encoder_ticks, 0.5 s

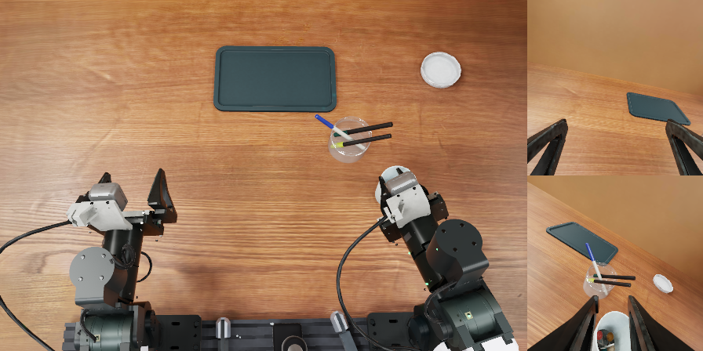R joints 17 16 6 -6 2 -22, 243 -181 168, 93 24 -29, 34 -86 37, 25. L joints 3 1 1 -6 5 -12, 242 243 190, 99 -5 -9, -3 -97 22, 93. Camera 8 36 881, 32 0 -95, -1 -100 0
2236,2228,2112,1982,2070,1794,25,2081,2058,2063,1983,2110,1910,93

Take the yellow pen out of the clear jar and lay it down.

2421,2510,2226,2002,2372,1435,24,2081,2058,2063,1983,2110,1910,93
